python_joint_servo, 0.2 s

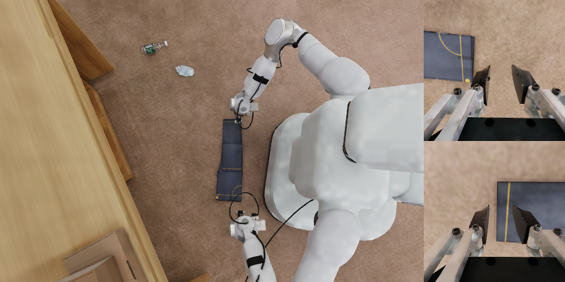R joints -4 43 -84 89 -67 24 -37, 293 -244 29, 1 0 -100, -21 98 0, 31. L joints -23 -16 106 -122 46 -11 46, 195 298 167, -1 1 -100, -21 98 1, 31. Camera 363 163 1441, 3 -17 -98, -98 -19 0
right.servo_j([-0.076, 0.756, -1.468, 1.552, -1.166, 0.425, -0.644])
right.gripper.move(0.031)
left.servo_j([-0.398, -0.273, 1.858, -2.124, 0.808, -0.197, 0.808])
left.gripper.move(0.031)

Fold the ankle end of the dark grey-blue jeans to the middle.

right.servo_j([-0.088, 0.769, -1.472, 1.527, -1.174, 0.419, -0.630])
right.gripper.move(0.032)
left.gripper.move(0.032)
